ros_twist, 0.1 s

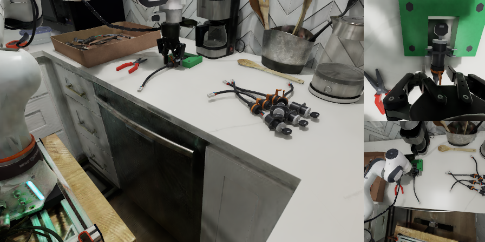R 632 138 18, -4 -1 -100, 15 -99 0, 50. Camera 37 -607 392, 54 61 -58, 75 -67 -2

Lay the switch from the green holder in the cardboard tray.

twist: {linear: {x: 0.000, y: 0.000, z: 0.000}, angular: {x: 0.00, y: 0.00, z: 0.00}}
gripper: {position: 0.046}
